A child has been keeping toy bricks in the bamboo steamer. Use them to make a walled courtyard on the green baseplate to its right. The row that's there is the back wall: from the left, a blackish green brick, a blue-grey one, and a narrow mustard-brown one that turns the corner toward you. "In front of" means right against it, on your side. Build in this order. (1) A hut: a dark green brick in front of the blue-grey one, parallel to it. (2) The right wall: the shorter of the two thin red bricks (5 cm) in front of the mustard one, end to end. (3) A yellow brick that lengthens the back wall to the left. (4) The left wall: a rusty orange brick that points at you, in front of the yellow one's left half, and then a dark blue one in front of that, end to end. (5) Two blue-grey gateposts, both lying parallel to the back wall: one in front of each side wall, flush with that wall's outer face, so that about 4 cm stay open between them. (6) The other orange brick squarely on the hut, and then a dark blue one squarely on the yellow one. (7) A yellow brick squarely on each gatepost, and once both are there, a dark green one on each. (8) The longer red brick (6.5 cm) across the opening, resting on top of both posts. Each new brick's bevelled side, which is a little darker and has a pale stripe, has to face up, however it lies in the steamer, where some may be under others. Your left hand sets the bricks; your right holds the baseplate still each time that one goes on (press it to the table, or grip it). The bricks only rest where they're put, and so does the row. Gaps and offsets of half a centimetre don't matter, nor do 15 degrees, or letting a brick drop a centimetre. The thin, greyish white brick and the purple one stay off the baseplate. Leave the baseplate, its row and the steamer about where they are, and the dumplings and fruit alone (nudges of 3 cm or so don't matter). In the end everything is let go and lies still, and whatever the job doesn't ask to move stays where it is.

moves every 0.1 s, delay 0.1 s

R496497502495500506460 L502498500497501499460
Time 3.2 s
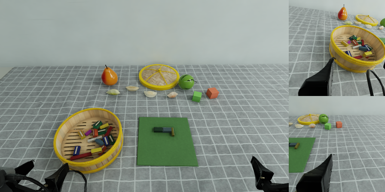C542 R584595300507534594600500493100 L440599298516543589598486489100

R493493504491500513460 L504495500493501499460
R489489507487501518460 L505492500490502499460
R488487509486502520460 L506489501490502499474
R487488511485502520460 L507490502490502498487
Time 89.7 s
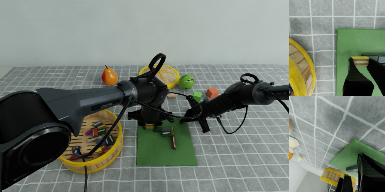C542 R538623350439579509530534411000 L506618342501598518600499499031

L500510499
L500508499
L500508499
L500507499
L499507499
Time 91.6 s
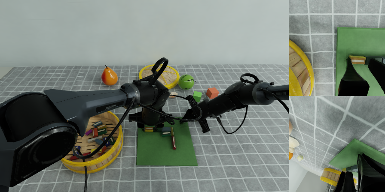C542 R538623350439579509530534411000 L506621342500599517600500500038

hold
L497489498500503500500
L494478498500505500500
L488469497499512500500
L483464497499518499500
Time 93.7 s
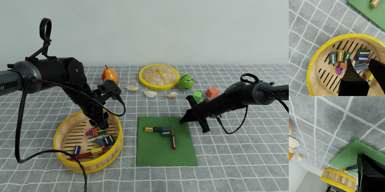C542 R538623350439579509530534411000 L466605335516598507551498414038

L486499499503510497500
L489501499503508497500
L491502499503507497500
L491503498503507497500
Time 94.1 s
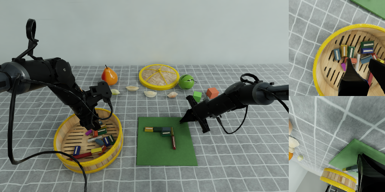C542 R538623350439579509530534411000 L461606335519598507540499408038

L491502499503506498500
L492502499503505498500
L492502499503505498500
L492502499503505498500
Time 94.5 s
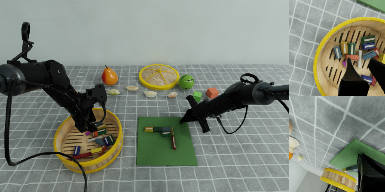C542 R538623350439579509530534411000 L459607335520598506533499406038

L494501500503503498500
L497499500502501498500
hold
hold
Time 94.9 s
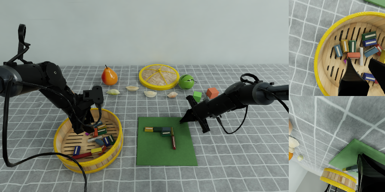C542 R538623350439579509530534411000 L457608334521598506528500404038

hold
hold
hold
hold
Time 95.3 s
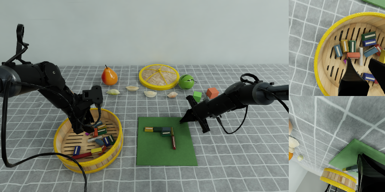C542 R538623350439579509530534411000 L457607334522597507529500404038

hold
hold
hold
hold
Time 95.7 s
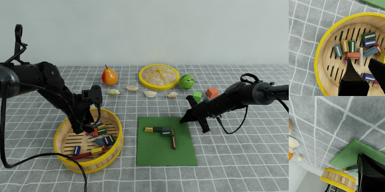C542 R538623350439579509530534411000 L457607334523597507529500404038

L501508501
L502515502
L502516502500500499500
L503518502
L503517501
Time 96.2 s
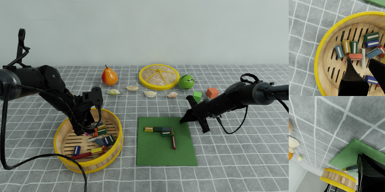C542 R538623350439579509530534411000 L457610335523597509529502404038

L503516500
L502515500
L502514500
L502514500
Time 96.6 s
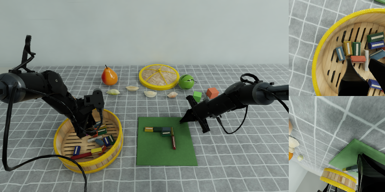C542 R538623350439579509530534411000 L457613335524597509530502405038

L503514500
L503512499
L503509498
L503507498
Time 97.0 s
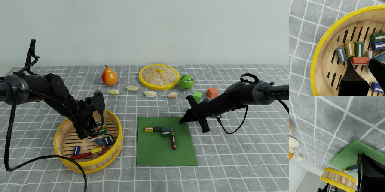C542 R538623350439579509530534411000 L457615336524597510531502405038

L503506498
L503506498
L503506498
L502505498
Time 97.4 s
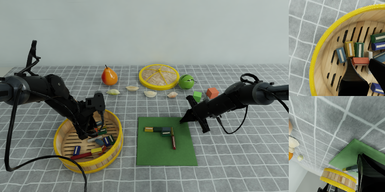C542 R538623350439579509530534411000 L458616336524597509530501405038

L501503499
hold
hold
hold
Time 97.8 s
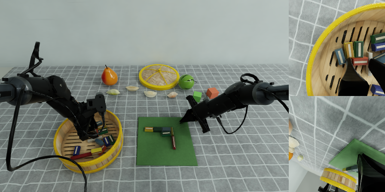C542 R538623350439579509530534411000 L458617335524597508530500405038

L500500500500500500495
L500500500500499500495
L500500500500500500490
L500500500500500500490
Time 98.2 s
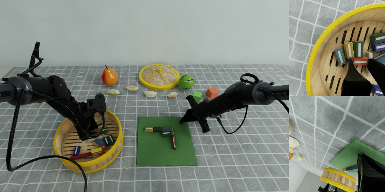C542 R538623350439579509530534411000 L458617335524597508530500405032

L500500500500500500490
L500500500500499500490
L500500500500500500490
L500500500500500500491
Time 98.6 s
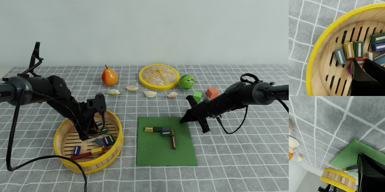C542 R538623350439579509530534411000 L458617335524597508530501405016

L500500500500500500493
L500500500500500500495
L500500500500500500495
hold
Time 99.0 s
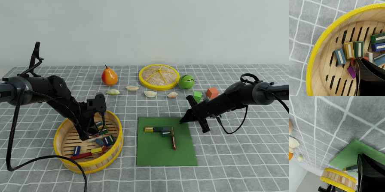C542 R538623350439579509530534411000 L458617335524597508530501405002

hold
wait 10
L502499500500500500509
L504498500500500500509
L507498501500500500507
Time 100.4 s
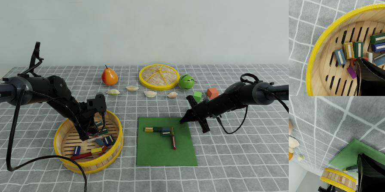C542 R538623350439579509530534411000 L459617335524597508529501404005

L508499501
L506499502
L503499503
L500500504
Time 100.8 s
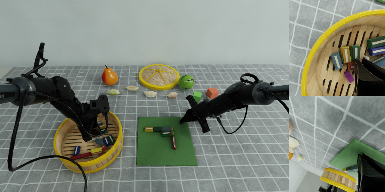C542 R538623350439579509530534411000 L461617334524597507529499404008

L499500504
L499501504
L499501504
L499501503
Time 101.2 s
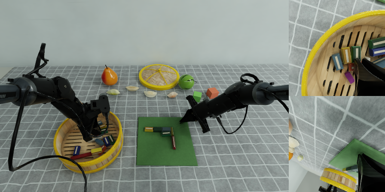C542 R538623350439579509530534411000 L461618335524597507529500404008

L499501503
L499501503
L499501503
L499501503
L499501502
L500501502
L500500502
L500500500
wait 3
L499500499
L497501498
L495501497
L493501496
L492500495
L490500494
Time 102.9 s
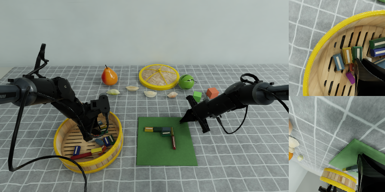C542 R538623350439579509530534411000 L461618335524597508529501404008

L490501494
L491501494
L492496494497495501500
L493491493496490502500
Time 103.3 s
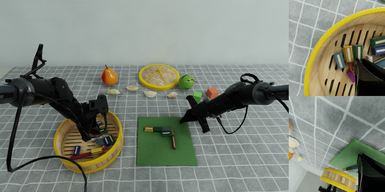C542 R538623350439579509530534411000 L460618336524597509530502404008

L493491493496483502500
L495490494496479502500
L497490494496477502500
L499491494496476502500
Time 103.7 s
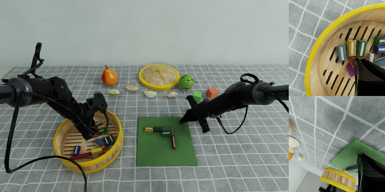C542 R538623350439579509530534411000 L458617335520597510547499412008

L499491495497476502500
L499491496498475502500
L498490496499475502500
L498490497499475502500
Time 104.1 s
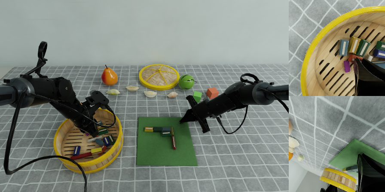C542 R538623350439579509530534411000 L458616335515598511566498425008

L498490497500475501500
L498490497500475501500
L498490497501475501500
L497490497501475501500
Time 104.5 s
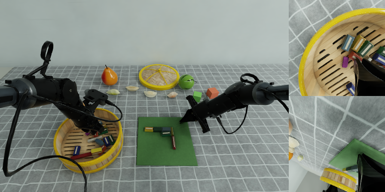C542 R538623350439579509530534411000 L457615335509599513586499449008

L497490497502475501500
L497490497502475501500
L497491497503475501500
L496491496503474501500
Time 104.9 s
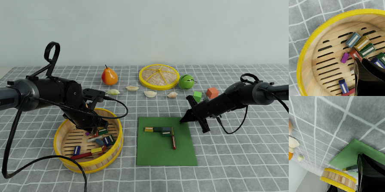C542 R538623350439579509530534411000 L457614335504599516597500475008

L496490496503474501500
L496490497503474500500
L495490496503475500500
L495490495504475500500
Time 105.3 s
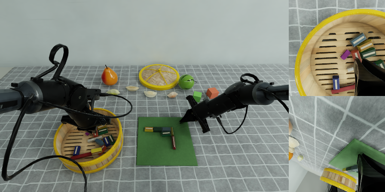C542 R538623350439579509530534411000 L457613335498598519600501503008

L495490495504475501500
L494490494504475501500
L494492494502482501500
L494492495501490501500
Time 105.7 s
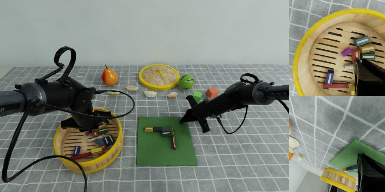C542 R538623350439579509530534411000 L456612335493597523596500529008

L494492496500496501500
L495493496
L495493496
L495492497
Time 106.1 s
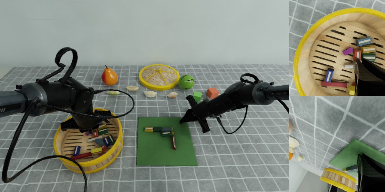C542 R538623350439579509530534411000 L456612334493597523594499534008

L496494497
L497496498
L499498500
hold
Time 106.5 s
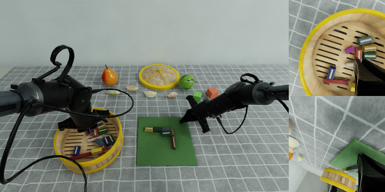C542 R538623350439579509530534411000 L455610333491597523594500535008

hold
hold
L505493492502503500533
L509487482504505501533
L512489473504506501520
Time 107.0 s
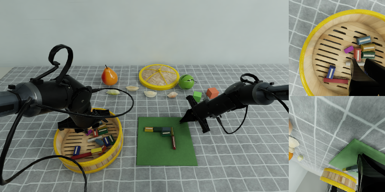C542 R538623350439579509530534411000 L456609333492597525594499534029

L511495471503505501500
L509500473502504501500
L508501478502504501500
L504502485501502501500
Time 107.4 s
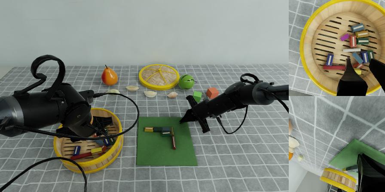C542 R538623350439579509530534411000 L460606324493595529596499528041

L503503488501502501500
L503503489
L504503488501502501500
L503503489
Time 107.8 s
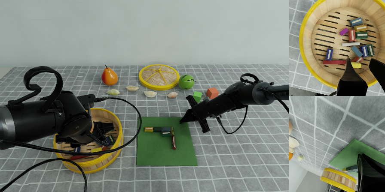C542 R538623350439579509530534411000 L461605321493595531597499526041

L503503490501502501500
L503503490
L503503490500502501500
L501503493
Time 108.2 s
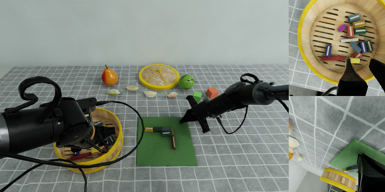C542 R538623350439579509530534411000 L463605318493594533597498524041

L500503495
L499503497
L499503497
L499503497
L499503497
L499503498
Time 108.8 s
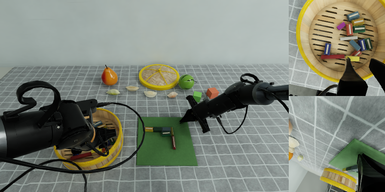C542 R538623350439579509530534411000 L463606317494594533597498523041

L499502499
hold
hold
hold
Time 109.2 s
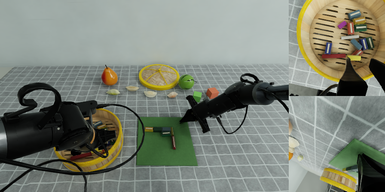C542 R538623350439579509530534411000 L463606316493594533597499523041

hold
L500508502
L500514502
L500516503499501500500
L501516504
L501515505
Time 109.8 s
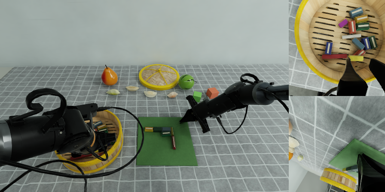C542 R538623350439579509530534411000 L463609316493594532597500522041

L500514505
L500513505
L500512504
L500512504
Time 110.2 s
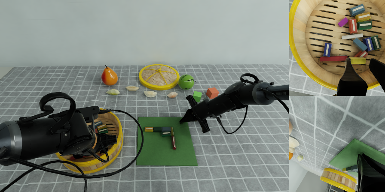C542 R538623350439579509530534411000 L463612317493594532598500521041

L500512504
L500510504
L500507503
L500505502
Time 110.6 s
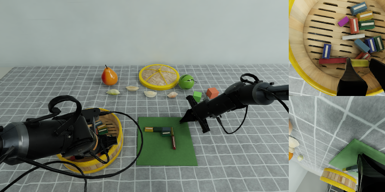C542 R538623350439579509530534411000 L463615317493594532598500521041

L500504502
L500504502
L500503502
hold
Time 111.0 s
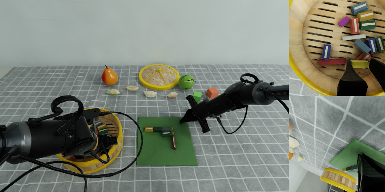C542 R538623350439579509530534411000 L463616318493594532598500522041

hold
hold
hold
L501500500500500500495
L501500500500500500495
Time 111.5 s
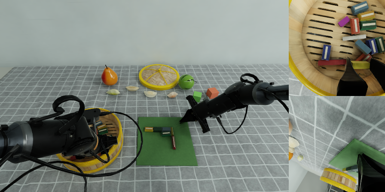C542 R538623350439579509530534411000 L463616318493595532598500522040

L501500500500500500490
L500499500501500500490
L500499500501500500490
L500499500500500500490
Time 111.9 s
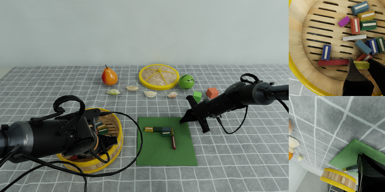C542 R538623350439579509530534411000 L462616318493594532597500522031

L500500500500500500495
L500500499500500500495
L500500499500500500495
L500500499500500500505
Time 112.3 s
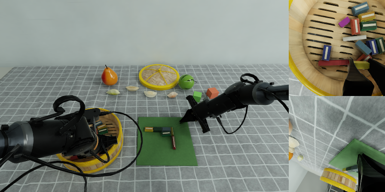C542 R538623350439579509530534411000 L462616318493594532597500523031

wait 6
L503487498499499498500
L506474496498498497500
L515464494494494492500
L522461492490491487500
L532469488487489484500
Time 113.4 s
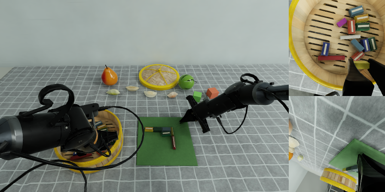C542 R538623350439579509530534411000 L464611317495595530597497525031

L538478485486488483500
L527487489490491489500
L529493490489490490500
L535496488487489489500
